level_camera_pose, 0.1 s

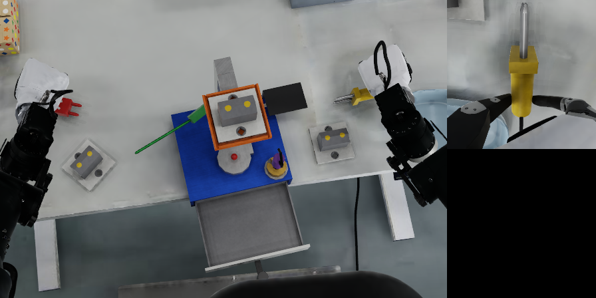R 294 1147 458, 13 99 4, -26 -1 96, 21, tips -15 123 191, -16 172 200, -26 128 150, -48 134 144, -69 139 137. L -329 1153 435, 0 100 0, 23 0 97, 31, tips 57 129 192, 60 183 201, 60 136 146, 80 139 136, 101 145 128. Camera 1181, 0 96 29, 100 0 0
R574787365513599504474499596021t500500500i500500500m500500500r500500500l500500500 L418788359500600500523500597031t500500500i500500500m500500500r500500500l500500500

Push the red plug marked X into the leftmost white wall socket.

R573788365512599504473499596002t500499500 L418788359500600500523500597014
